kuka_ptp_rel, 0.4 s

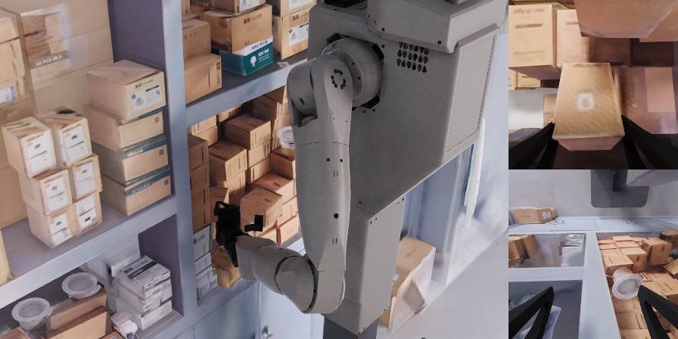R joints 52 -82 -50 153 3 33 91, 238 -273 501, 0 4 -100, 3 100 4, 90. L joints -31 28 -17 -103 -77 -3 -25, 389 142 194, 88 -47 0, 0 1 -100, 63. Camera -806 1328 1284, 58 -65 -49, -75 -67 0

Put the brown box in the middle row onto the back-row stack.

R: GRIP(89.3)
L: PTP_REL {A1 -3.08, A2 0.78, A3 1.66, A4 -5.84, A5 0.93, A6 1.51, A7 3.93}
L: GRIP(58.1)
